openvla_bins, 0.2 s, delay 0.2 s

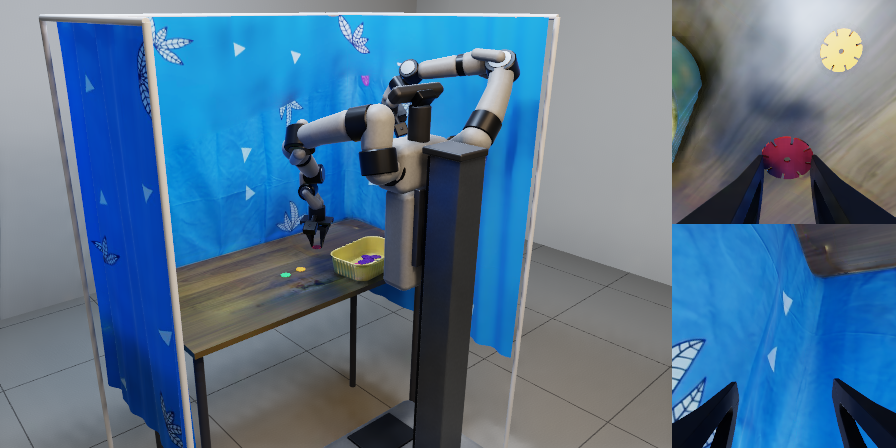R 174 -324 2012, 0 51 86, -92 33 -20, 59. L -64 67 2001, -1 94 35, -98 -8 20, 29. Camera 824, 0 -94 -34

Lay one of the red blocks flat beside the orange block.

128 128 128 128 128 128 170 128 137 131 128 128 128 69
